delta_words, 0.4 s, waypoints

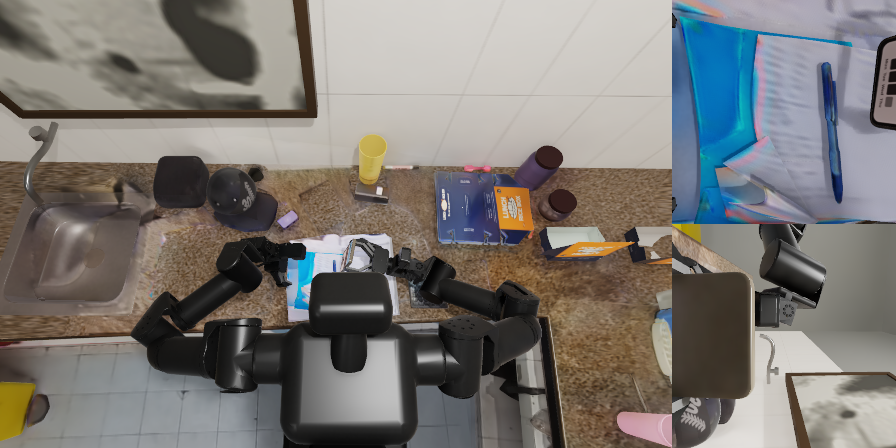R 23 1066 335, -97 -17 18, 19 0 98, 79. L -163 1180 323, 41 91 -5, -6 -3 -100, 105. Camera 1255, -1 92 38, 100 1 0

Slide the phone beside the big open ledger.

R right 0 close 41 L right 58 up 30 away 10 tipnear 3 cw 2 tipright 25 open 2
